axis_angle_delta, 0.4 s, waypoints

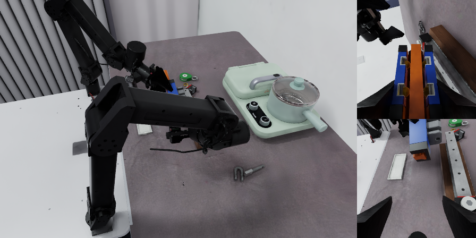R 290 -136 136, -16 80 -57, 98 6 -20, 70. L 284 26 148, 59 -76 -27, 6 38 -92, 52. Camera 136 -619 687, 19 68 -71, 96 -27 -1

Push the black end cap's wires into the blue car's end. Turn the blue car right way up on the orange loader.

right position: 0.6 1.4 0.6; rotation: 0.91 0.40 0.14 2.8; gripper: 7.0
left position: 1.4 0.3 2.1; rotation: 0.09 -0.91 -0.41 38.4; gripper: 4.0
